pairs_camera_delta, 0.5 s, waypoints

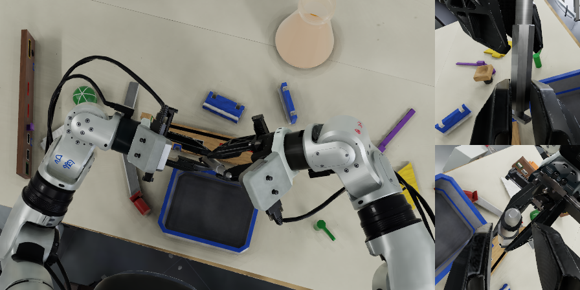R 3 26 744, -87 16 47, -37 -84 -39, 27. L -14 22 775, 93 32 19, -34 93 10, 12. Camera 918, 0 -25 -97

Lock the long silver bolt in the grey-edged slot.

R: position x=-2 y=+3 z=+4 rotation rx=-0.5 ry=+0.5 rz=-0.4 grip=-27 | L: position x=+0 y=+1 z=+1 rotation rx=+0.1 ry=+0.0 rz=+0.0 grip=-12
